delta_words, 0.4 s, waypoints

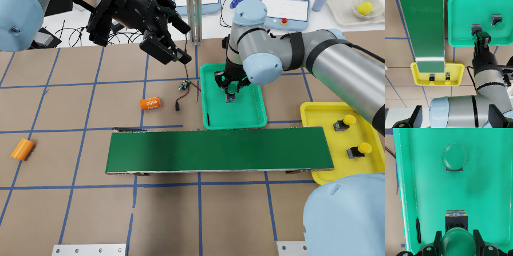R 108 650 446, -2 100 0, 100 2 2, 40. L -29 326 337, 66 75 2, -2 -1 100, 81. Camera 792, -5 91 41, 100 6 0

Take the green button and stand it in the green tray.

R right 3 down 9 away 1 tipright 1 close 40 L right 0 open 1
